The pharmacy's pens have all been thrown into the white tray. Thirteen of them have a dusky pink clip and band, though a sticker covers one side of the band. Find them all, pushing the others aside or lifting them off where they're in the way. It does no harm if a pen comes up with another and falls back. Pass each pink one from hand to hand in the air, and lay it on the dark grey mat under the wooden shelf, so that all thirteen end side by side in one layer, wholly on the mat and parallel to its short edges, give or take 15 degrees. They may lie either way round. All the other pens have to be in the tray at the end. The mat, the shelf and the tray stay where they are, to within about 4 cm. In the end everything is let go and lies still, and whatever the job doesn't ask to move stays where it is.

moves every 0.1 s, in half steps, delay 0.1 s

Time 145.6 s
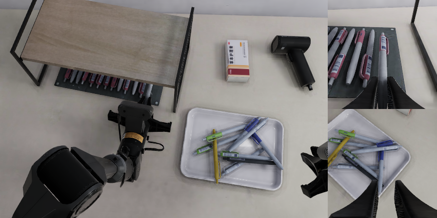C568 R575677295467577554585499553019 L487714341519537591598499479009

R498504498
hold
hold
hold
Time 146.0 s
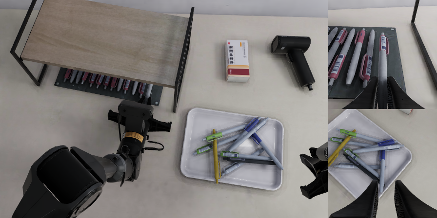C568 R575678294467577554585500553019 L487715341519537591598499479009

hold
L505502520
L508506540502500500491
L511514555
L511520561504500500491
L508526544
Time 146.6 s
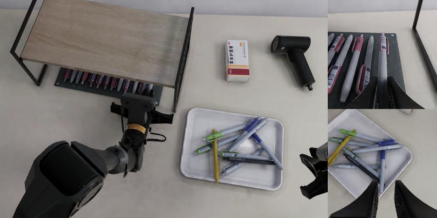C568 R575678294466577554585500553019 L489715348519536591598499480009

L505528528
L503522510
L500512502
L500506500
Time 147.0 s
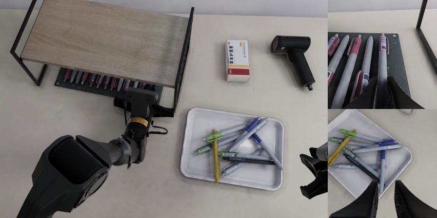C568 R575678294466577554585500553019 L489719352520535592598499479009

hold
hold
hold
L498502500500498500514
L500500500500498500508
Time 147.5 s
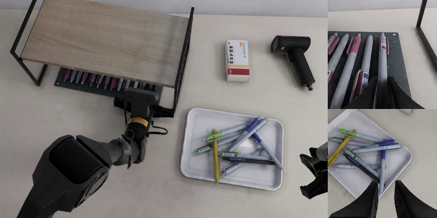C568 R575678294466577554585500553019 L489719352520535592598500479011

hold
hold
hold
hold
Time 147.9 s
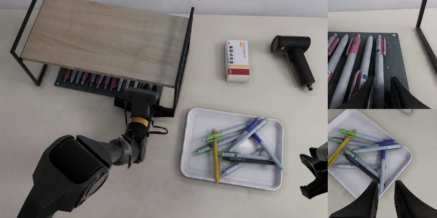C568 R575678294466577554585500553019 L490719353520535592598500479017

hold
L495490474
L489480449
L477466413
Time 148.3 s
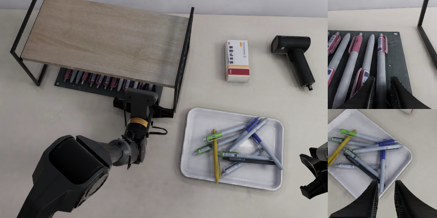C568 R575678294466577554585500553019 L489719351519536591598500480017

L472450393500500498500
L458446382500496498510
L445448379498492496510
L427454378496488496505
